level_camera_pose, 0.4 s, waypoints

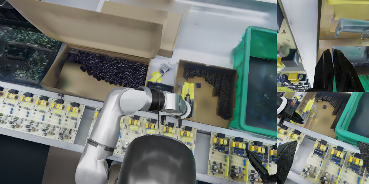R 326 517 41, -17 61 78, 98 6 17, 82. L 184 706 187, 46 89 3, 14 -11 98, 2. Camera 766, -1 93 37, 100 1 0
R582629260483561578598506517082 L546676297546589503514489598002

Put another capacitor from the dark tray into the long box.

L547677297548588503515488598015
